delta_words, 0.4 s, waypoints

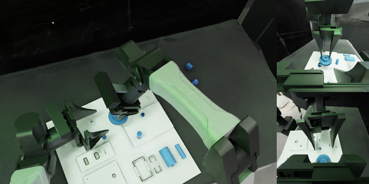R -53 661 240, -63 71 -32, -43 3 90, 31. L -111 673 214, 83 17 54, 55 -3 -83, 73. Camera 772, 1 90 43, 100 -1 0

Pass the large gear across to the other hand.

R left 4 up 1 tipaway 1 ccw 1 tipleft 1 close 4 L right 12 down 1 away 5 tipaway 1 cw 1 open 1
